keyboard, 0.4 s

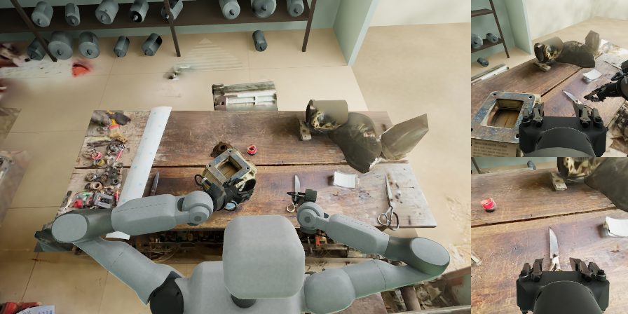R 277 1165 544, 10 77 64, 99 -1 -15, 52. L 22 953 489, 56 57 60, 72 1 -69, 62. Camera 1285, -2 84 55, 100 3 0

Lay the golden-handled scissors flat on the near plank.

esc
